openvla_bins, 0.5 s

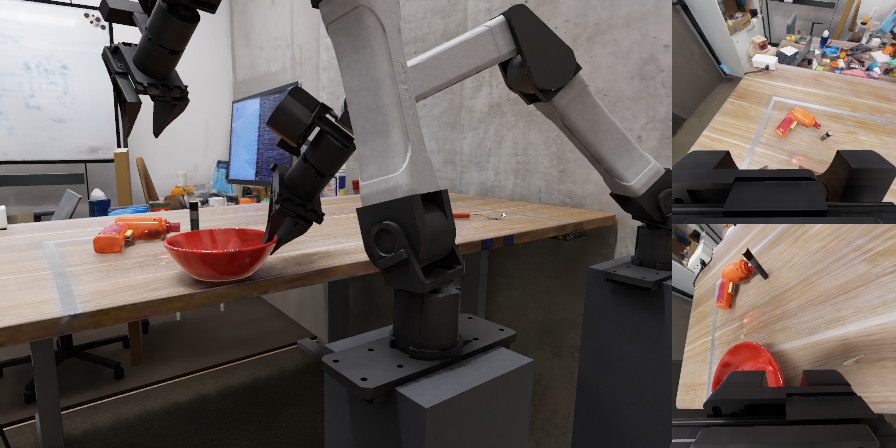R -101 34 739, -58 66 49, 81 39 44, 11. L -296 -144 748, -58 55 60, 64 -14 75, 45. Camera 202, 0 -98 -18

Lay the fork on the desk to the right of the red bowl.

129 127 127 128 128 127 144 128 128 128 128 128 128 160
